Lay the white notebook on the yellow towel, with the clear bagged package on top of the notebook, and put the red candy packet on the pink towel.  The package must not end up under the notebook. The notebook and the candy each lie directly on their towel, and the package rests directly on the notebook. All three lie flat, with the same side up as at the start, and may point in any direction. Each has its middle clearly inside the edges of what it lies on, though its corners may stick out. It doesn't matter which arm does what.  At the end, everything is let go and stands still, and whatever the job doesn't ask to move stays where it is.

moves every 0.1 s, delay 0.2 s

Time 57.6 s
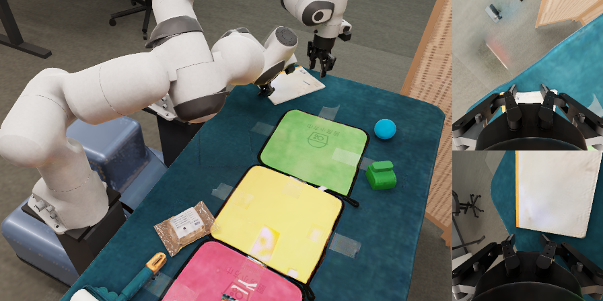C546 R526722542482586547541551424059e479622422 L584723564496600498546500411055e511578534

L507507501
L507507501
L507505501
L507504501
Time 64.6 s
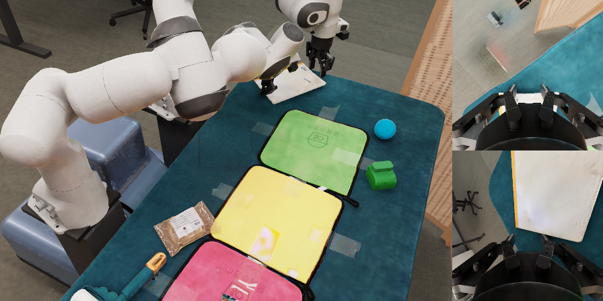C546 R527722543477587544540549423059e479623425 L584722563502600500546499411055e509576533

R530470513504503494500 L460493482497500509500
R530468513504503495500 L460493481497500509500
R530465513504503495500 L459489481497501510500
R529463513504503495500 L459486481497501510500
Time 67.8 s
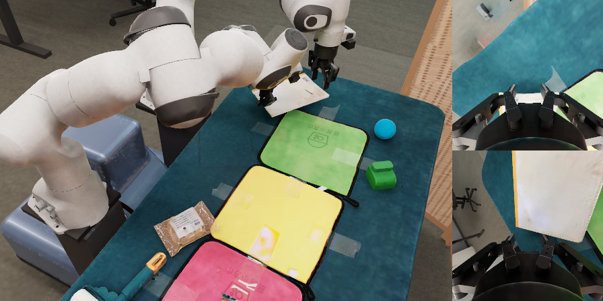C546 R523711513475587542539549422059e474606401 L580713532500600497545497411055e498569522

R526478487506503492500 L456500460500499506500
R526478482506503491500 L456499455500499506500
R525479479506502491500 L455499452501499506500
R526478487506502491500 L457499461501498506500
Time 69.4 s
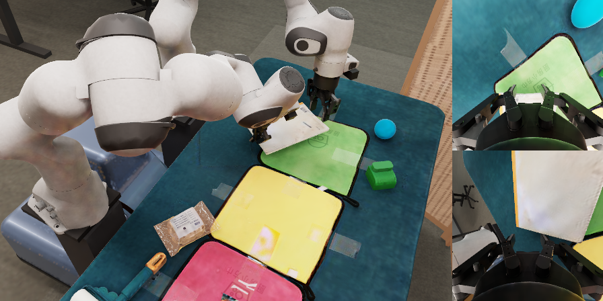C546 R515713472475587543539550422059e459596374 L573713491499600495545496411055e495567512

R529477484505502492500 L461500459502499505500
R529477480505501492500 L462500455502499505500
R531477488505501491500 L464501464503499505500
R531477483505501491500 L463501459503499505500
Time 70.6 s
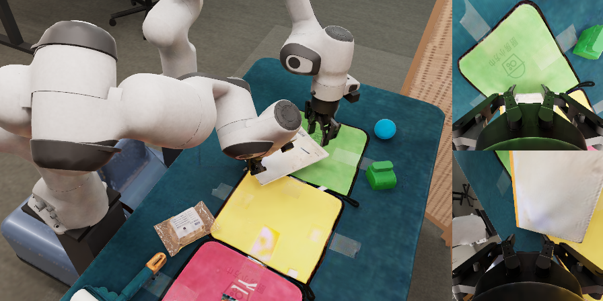C546 R510713443475586544538551423059e444592361 L567711462500600494545495411055e494568504

R531478482504501491500 L465505458504499506500
R531478479504501491500 L465505455504498507500
R532478487504501491500 L466505464504498506500
R532479482504501491500 L466505459504499506500
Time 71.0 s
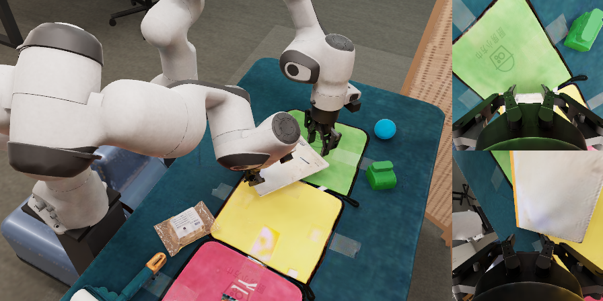C546 R508713433476586545538551423059e439591358 L565712452500600494545495411055e495569501

R531479478504500491500 L466505455504499506500
R532479487504500492500 L467505463504499506500
R532481481503500491500 L467506458504499505500
R531483478503500491500 L467508454504499505500
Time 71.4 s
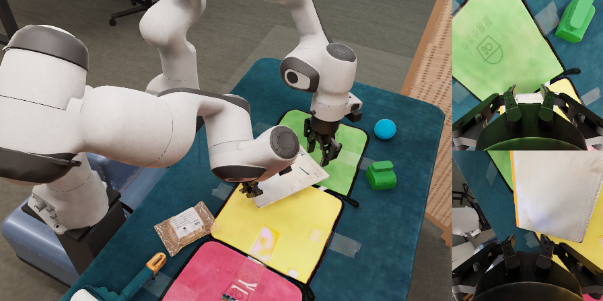C546 R507713424476586545537551423059e434590355 L564712442499600494545495411055e497571498

R531487472503500491500 L466511449504498505500
R531491468503500491500 L465513445504498505500
R533490479503500491500 L468511457503498505500
R535494482503500491500 L469513461503498505500
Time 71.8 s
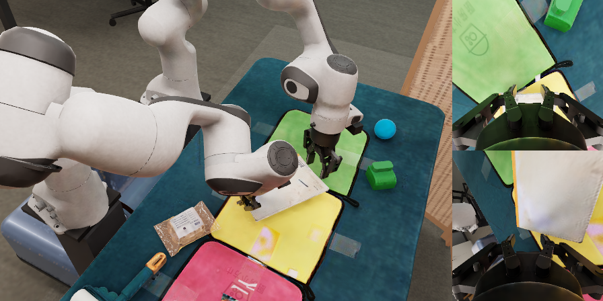C546 R504713413476586546537552423059e429590353 L562713432498600494544495411055e499573493

R536495486502500491500 L471513465503498505500
R538494491502499491500 L472511470504498504500
R538496492502499492500 L472511471504498504500
R538497494502499492500 L472511473504498504500
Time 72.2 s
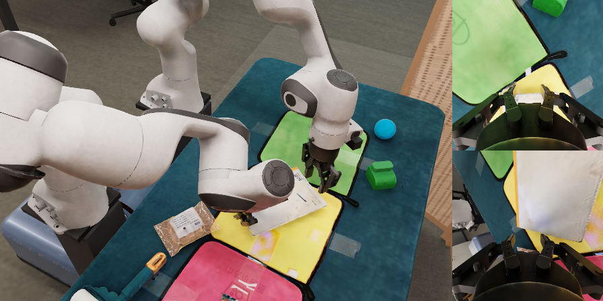C546 R503715405476585546537552423059e425590351 L560717423497600494544496410055e501577489

R539497496502499492500 L472509476503498503500
R540498499502500491500 L473509479503498503500
R540499503502500491500 L474509482503498503500
R541499505503500491500 L476507484503498503500
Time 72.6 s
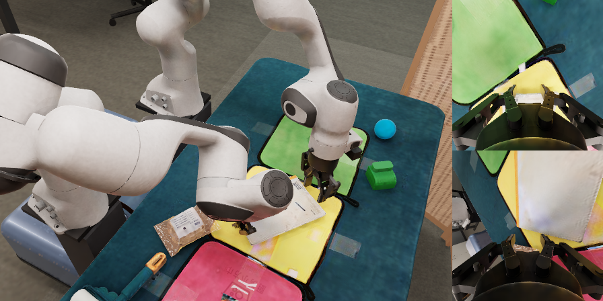C546 R501718400476586546537552423059e425590351 L559720418496600495544497410055e503580485

R543500507503500491500 L477507486503498502500
R544501509503500491500 L478507488503498502500
R544501510503500491500 L478506489502498502500
R544500511503500491500 L479505489
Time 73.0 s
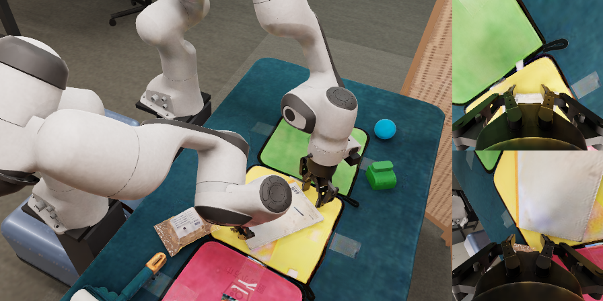C546 R501719398476586545537552423059e425591350 L558723417495600495545498411055e505582484

R544499511503500491500 L479503489
R544498510503500490500 L479502488
R544497510503500490500 L479500488
R544497510503500490500 L479500488
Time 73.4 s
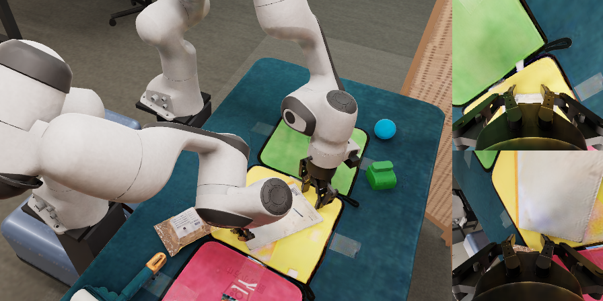C546 R501721399475585546537552423059e426592350 L558725417495600496545499411055e505583483

R544497510503501490500 L479500488
R544497510503501491500 L479500488
R544497510503501491500 L479500488
R544497510503501491500 L479500488
R544497510503501491500 L479500488
R544497510503501491500 L479500488
R542497510503501490500 L480500489
R541497510503501491500 L481500489
R536497508503501491500 L483500491
R531498507503501490500 L486500492
R524498506503501490500 L489500494
R517498504503501491500 L492500496
R512498503502500491500 L495500497
R506497501502500493500 L499499499
R502496500501500494500 L501498501
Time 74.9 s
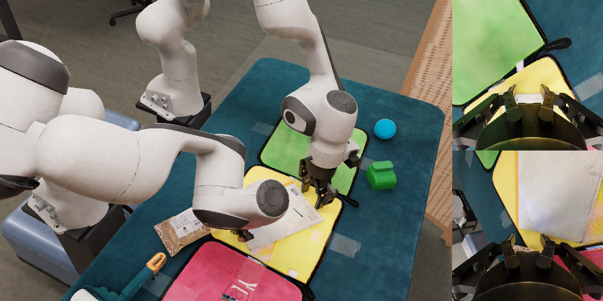C546 R500721398477586547538552423059e425592349 L558725417495600496545499411055e505583483

R499495498501500496500 L504497502
R498489496500500496500 L506490503
R499483494499500497500 L507483505
R502472492498501497500 L504472507502500501500
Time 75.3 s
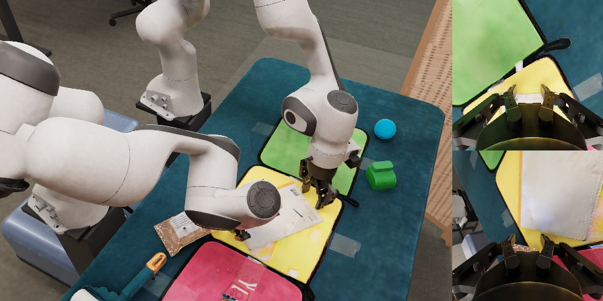C546 R498721399480585548539552424059e421591349 L559725417495600495545498411055e505583483

R504463489497501498500 L500462509502502501500
R502459486495506501500 L487453509501508500500
R501458484494510504500 L475447509499512500500
R498464481491518508500 L455448509498520498500
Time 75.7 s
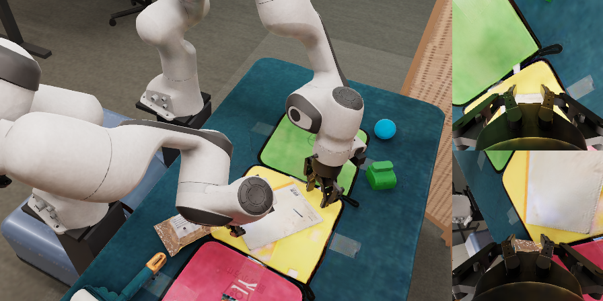C546 R496715399482585550539553425059e415589349 L561721416496600495545498411055e504582484

R496469479490523511500 L439453511497526497500
R494477477488528514500 L426462513496532495500
R493482476487532515500 L420469514495535493500
R493487475486534516500 L418478516494537491500
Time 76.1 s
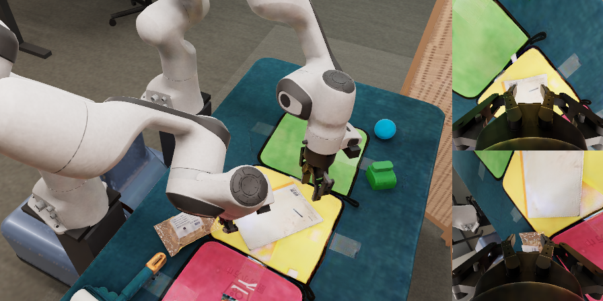C546 R494706396483586549522552417059e409581355 L552709413496600492526493404055e496574489

R493489475486535516500 L418485517494538490500
R495492475486536516500 L419489517495539488500
R496493475486537515500 L420491516495539487500
R497493475486537514500 L421492515495539486500
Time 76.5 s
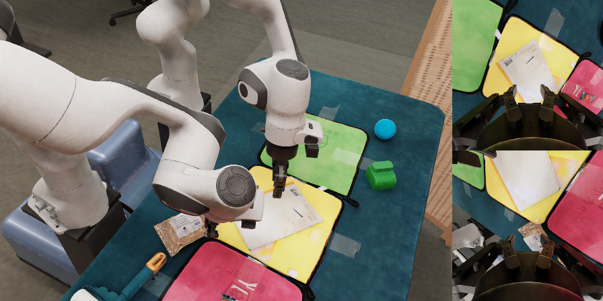C546 R488704390484587546484544412059e406574364 L529704411498599485487484402055e484567494

R498494474485537514500 L422492514495539485500
R499494474486537514500 L423492514496539484500
R499495474486537513500 L425492513496538483500
R500496475486537512500 L427494512496538482500
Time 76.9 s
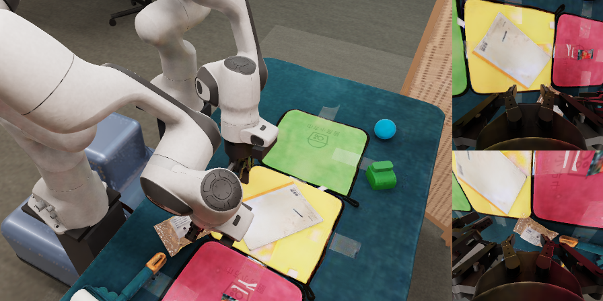C546 R483704385485589544447530421059e405568374 L504704409501597477448481417055e473564496

R500498475486537512500 L429496512497538481500
R502499477488534511500 L437499512498533482500
R504499479489531509500 L448501513498528484500
R508497483491524506500 L465503514499521486500
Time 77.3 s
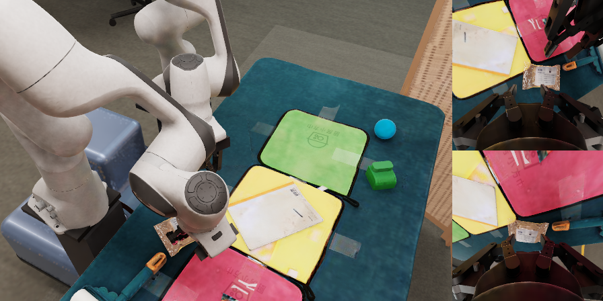C546 R478704379486591539418512444059e406565382 L480703408505595470417487445055e465563498

R512496486492518503500 L475506515500517486500e458501501
R515494491494511501500 L488509518501511488500
R518493493496506499500 L501510519503505490500
R519492494497503498500 L511510519503500492500
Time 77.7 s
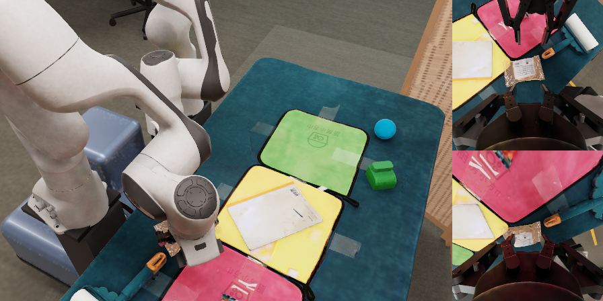C546 R475706375486592536407500464059e407564386 L465701406505593464406492466055e461562499

R520492495497502497500 L514510518503499494500
R520492495497502497500 L513510518503498495500
R520492495497501497500 L511509517503499495500
R518492495498501497500 L509508515502499496500
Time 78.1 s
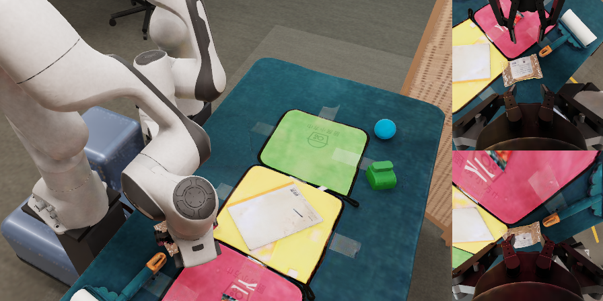C546 R474706375486592536406499467059e407563387 L464702407507593464405496469055e457562499

R513493496 L506505509501499497500
R508495497 L504502504
R504498499
L500498498
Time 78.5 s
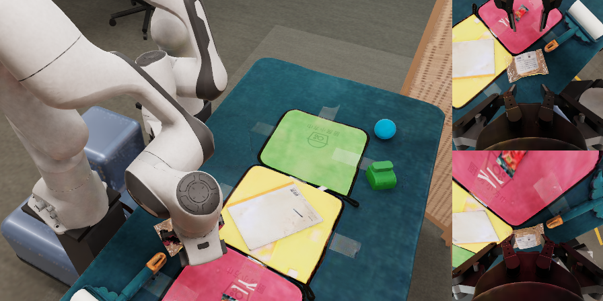C546 R479705374489593534405501468059e407563387 L466704411511594467405499468055e455563499

L498498498
L498499498
L498499498
L498499499
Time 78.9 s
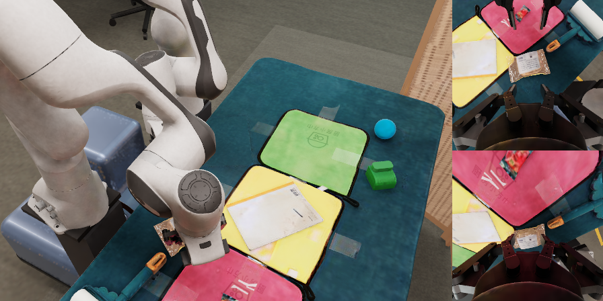C546 R480704374490594534405501468059e407563387 L467704411512593466405501468055e453563499

L498499499
L497500499
L497500499
L497500499
L497500499
hold
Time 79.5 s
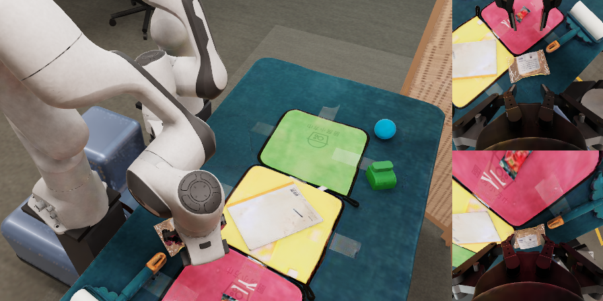C546 R479704373490593534405501468059e407563387 L467704411512593466405500468055e453563499

hold
hold
hold
hold
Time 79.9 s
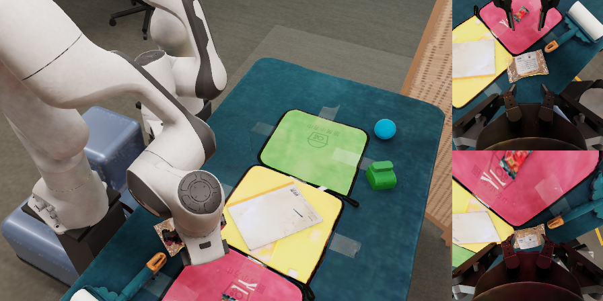C546 R479704373490593534405501468059e407563387 L466704411511593466405499468055e454563499

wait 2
R501506502500496500500 L499508500501497499500
R503513503499493500500 L497515499501493499500
R506518503499489500500 L494528496501486499500
R508521500497488500500 L498525497500487498500
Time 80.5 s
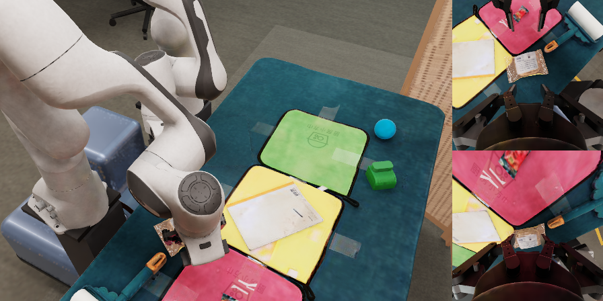C546 R479705375489593535405501468059e409564387 L465704411510593466405499468055e453563499

R513528499496483499500e516517459 L499535496500483497500e453523461
R512532500498484499500 L501541496500484497500
R512536505501488498500 L503545496500485496500
R510535508503494498500 L506543496500490496500
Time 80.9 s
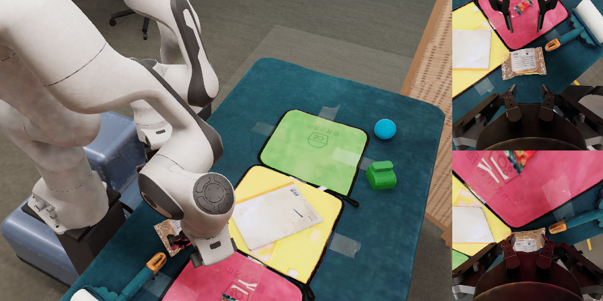C546 R480711375483594530411498455059e415565385 L462710410512594468410497457055e448566493

R508532507504497498500 L508539497499494497500
R507525505503499498500 L509532496499496497500
R508520504 L510526497499497498500
R507514504 L509520496
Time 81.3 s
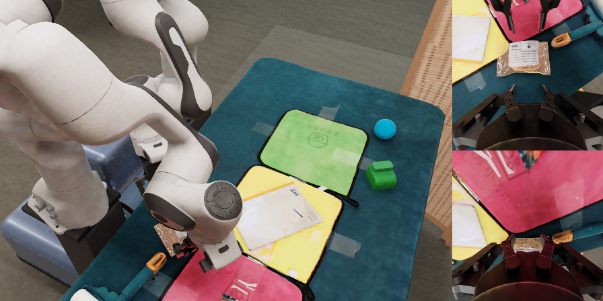C546 R480720376480593530415499447059e418570374 L461719409517594470414499450055e440571484

R506510504 L508516495
R503507507 L508513493
R501505509 L509511491
R498505511 L510511490
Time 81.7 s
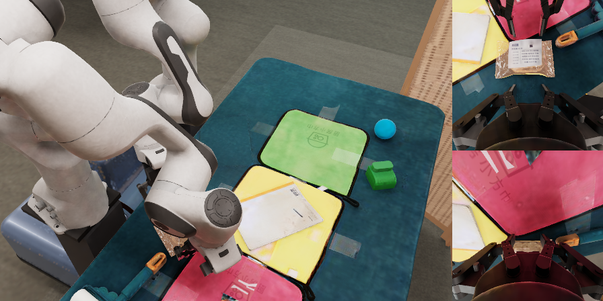C546 R481723378480593531415500447059e419573369 L462722408518594470414500449055e437574479

R495504514 L511511489
R494504517 L512511489
R493502517 L512511489
R494501513 L510511492
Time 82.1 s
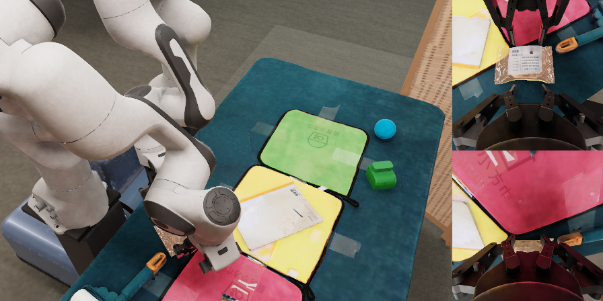C546 R480724380480593532415500447059e420573369 L464722404518593469415499447055e439575478

R492501514 L511511491
R490501515 L511510489
R488502517 L512510487
R487502519 L513509487
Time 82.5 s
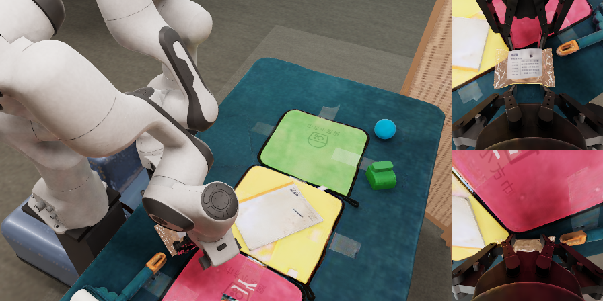C546 R480724381482593531415501447059e419573370 L465722403518594469415499447055e440575476

R486502522 L514509485
R484503524 L515508484
R484503524 L515508484
R484504524 L514507485
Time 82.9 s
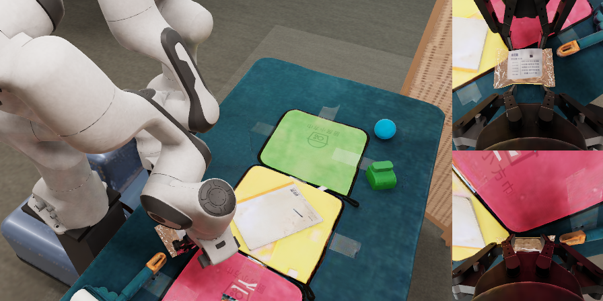C546 R480723381483594529415501447059e419572371 L466723402517594470415499448055e441576475

R484504524502501503500 L514507485
R484504524502501503500 L514507486
R485504523502501503500 L514507486
R485504523503501503500 L514507486
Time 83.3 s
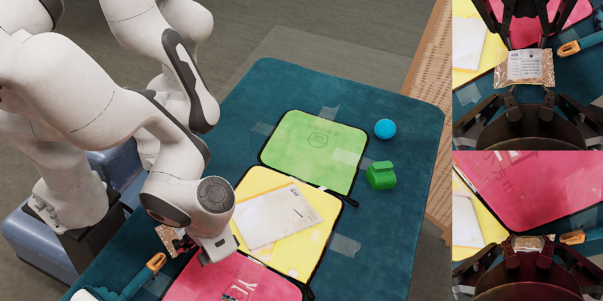C546 R480723381484594528415501447059e419571372 L466723402517594470415499448055e442576475

R485505524503501502500 L514507486
R485505524503501502500 L514506486
R485503524503501502500 L514505486
R485502524503501502500 L514504486
R485499524503500503500 L514500486
R485496523503500503500 L514497486
R485491523503500503500 L514490486
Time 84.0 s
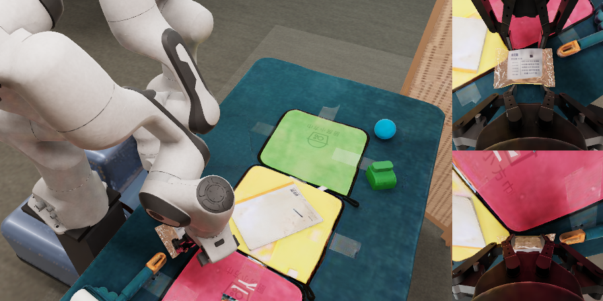C546 R480723381484595528415501448059e418571373 L466723402517594470415499448055e442576475

R484486522503499503500 L514483486
R483483519502499503500 L513476486
R482481516502498503500 L511471488
R482484513501498503500 L508474490
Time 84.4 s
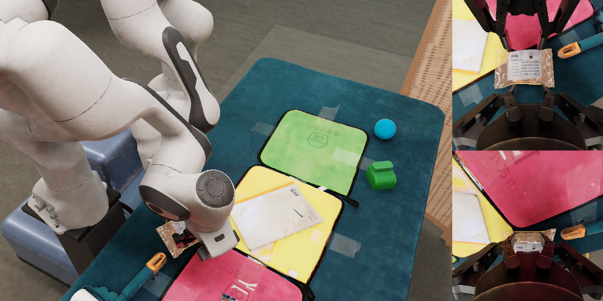C546 R481719383485594530414502449059e417569376 L467721401518594471415500447055e443575476

R485488507 L505481497
R490493500 L501491504
R492497498 L500499508
R494499498 L500503509
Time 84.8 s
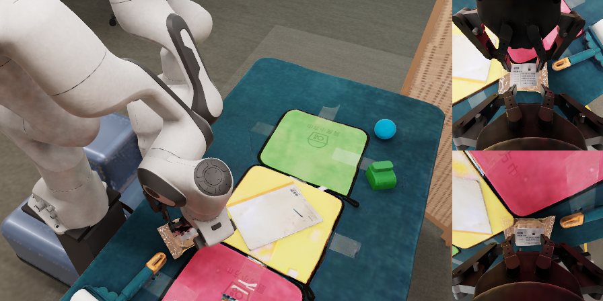C546 R478714388482593531414501448059e414565383 L469713396519593468415499447055e446571481

R496500499 L501505509
R497500499 L501505509
R497500500 L501505509
R498500500 L501504508
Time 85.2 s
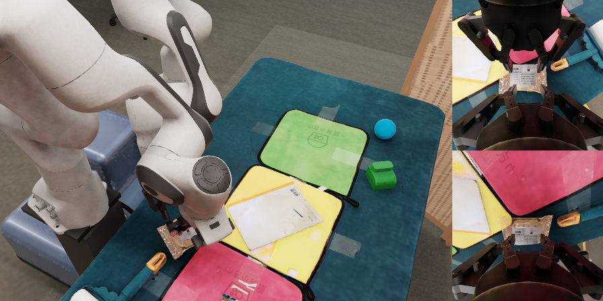C546 R477713387482593531414500448059e413565385 L469712396519593468415499447055e446571482

L501503506
L500502503
hold
hold
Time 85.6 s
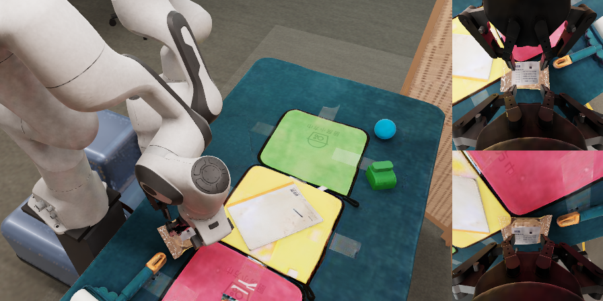C546 R476713387482593531415501447059e413565385 L469713398519593470415500448055e446571482

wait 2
R503500496 L499500502
R506500493499500499500 L498500504
R514501484497500498500 L495501511501499501500
R522502476495499497500 L492501516
R527504471494498496500 L491504519502498502500
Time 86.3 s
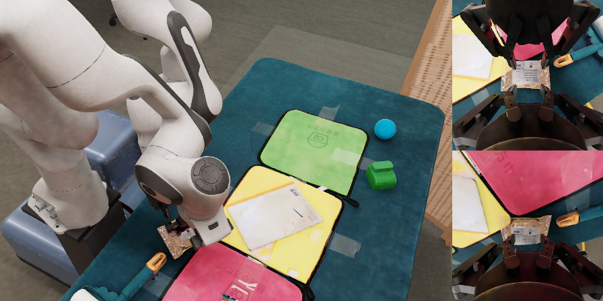C546 R476713386482593531415500448059e414565385 L469714399519594470415501448055e446570482

R528506471493498496500 L490506520502497503500
R521506481495499497500 L493505515501497502500
R516513491498501498500 L496510509500497502500
R512518497 L497515505500497502500
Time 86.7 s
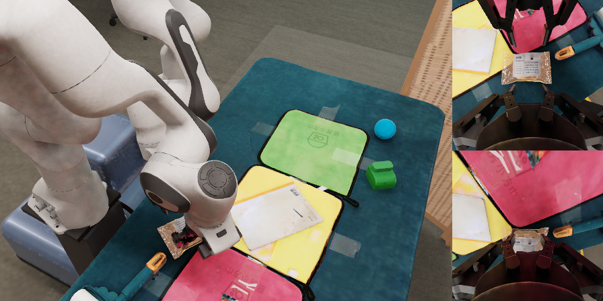C546 R481714378484596525416500445059e416566383 L467715404518594472414501448055e446570484

R509518499500501499500 L497514501499497501500
R508519502 L500517498499497501500
R508518503 L501518496498497501500
R507517503 L502519495498497501500
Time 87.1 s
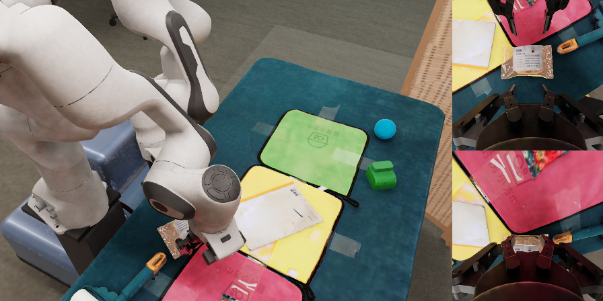C546 R483717376484596523417499445059e418568379 L466717407517595474414502448055e446570483

R507515503 L503518493497497500500
R506515503 L503517492497497500500
R506515502 L503517491497497500500
R506515502 L502517491498497500500
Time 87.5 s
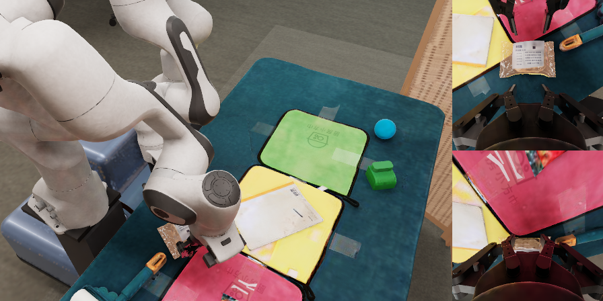C546 R483720376484596523417500444059e419570375 L466720407517595475414501448055e446571481

R506514502 L503516490498497500500
R506512502 L502514490498497500500
R506510502 L502512490497497500500
R506509502 L501510491497497500500
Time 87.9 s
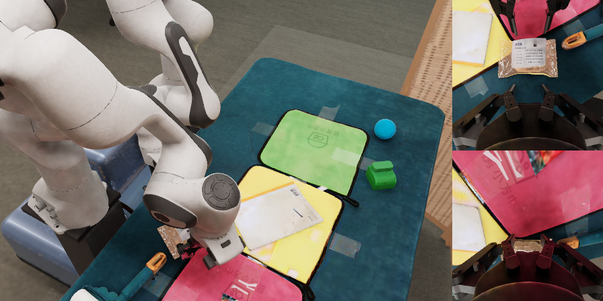C546 R483722377484596523417500444059e420571373 L466722407517595475414501448055e444573478

R506508501 L501509492497497500500
R506507501 L501509492498497500500
R505506502 L501508492498498500500
R503505502 L501508493
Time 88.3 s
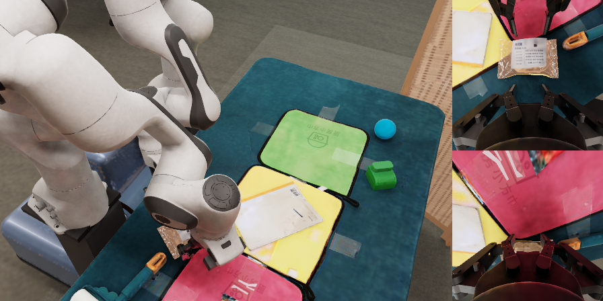C546 R483723377485596523417500445059e420572372 L466723407517595474415501448055e444574477

R502503501 L501506495
L502504497
hold
hold
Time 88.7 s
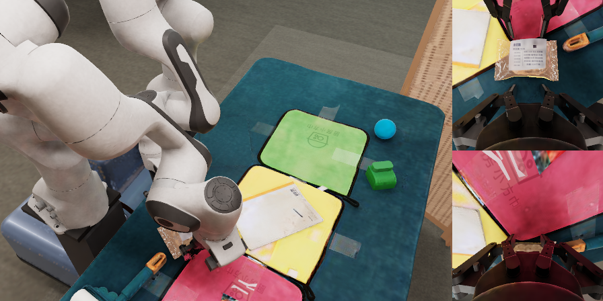C546 R484725377485596524416500446059e421573369 L466725405517595473415500447055e442576475

R499498499
R499499499
R499499499
R499499499
R499499499
R499499499
R499499499
R499499499
R499499499
R499499499
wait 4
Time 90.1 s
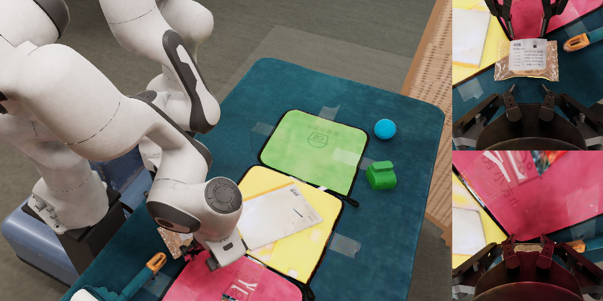C546 R485725377485596523416500446059e421574369 L466725405517595473416500446055e442576474

R498500501
R497500503 L502500498
R496500504 L503500496
R494500508 L505500493
R493500510 L507500490
R492500512 L509499487
R492500512 L510499486
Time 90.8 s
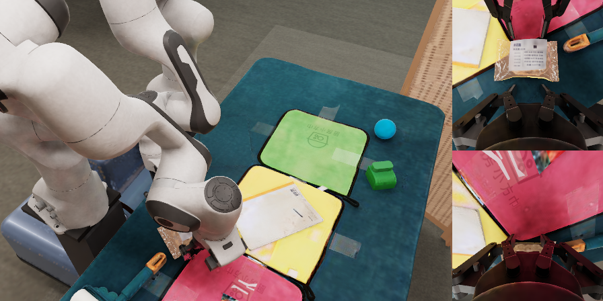C546 R484725378485596523416500445059e421573370 L467725405517595473416500446055e442576474

R500500500500500500500 L500500500500500500500
R500500500
L500499501
hold
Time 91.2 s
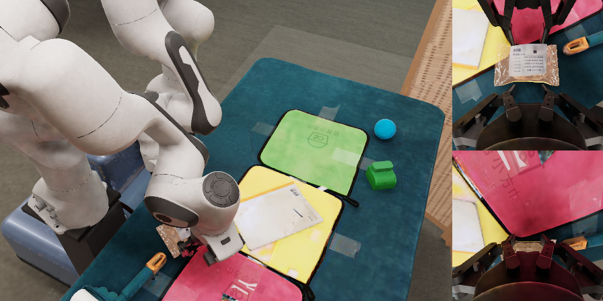C546 R483725380484596523417500444059e421573371 L467725404517595472416499445055e443576473

R500500501
R499500502 L500498501
R497500504 L500498501
R496500507 L500498501
R494500509 L500498501
R493500512 L500498501
R492500513 L500498501
R490500514 L500498500
R489500516 L501497499
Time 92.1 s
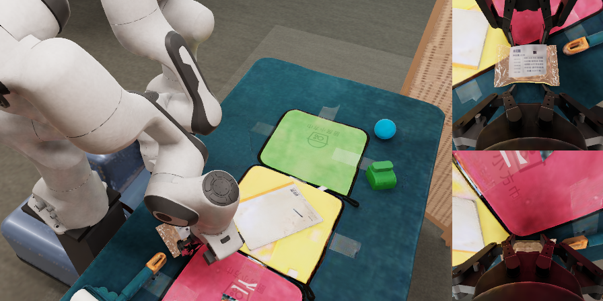C546 R482725381484596522417499443059e421572371 L467725404517595472416499445055e443576473

R488500517 L502497498
R488500516 L502497497
R486501518 L503497496
R485502520502502501500 L504497494
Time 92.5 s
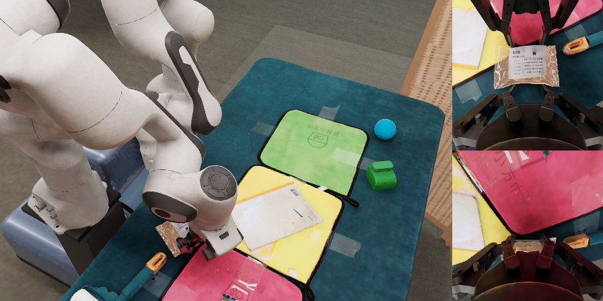C546 R482725382485597521418500443059e421571373 L467725404517595472416499445055e443576473

R484502520502502502500 L505497494
R483503521503502502500 L505497493
R483503522503502503500 L506497492
R483504522504502503500 L506497492
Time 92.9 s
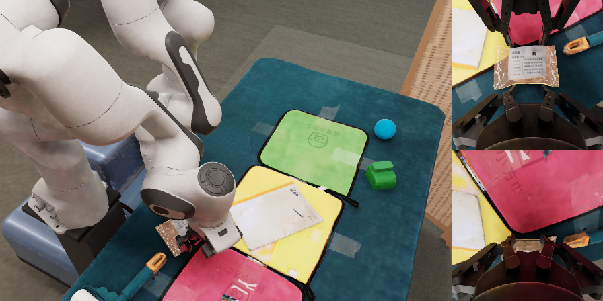C546 R482724382486597520418500443059e421571374 L467725404517595472416499445055e443576473

R483504521504502503500 L506497492
R483504521504502503500 L506497492
R483504521504502503500 L506497492
R483504521504502503500 L506497492
R483505521504502503500 L506497492
R483505521504502503500 L506497492
R483505521504502503500 L506497492
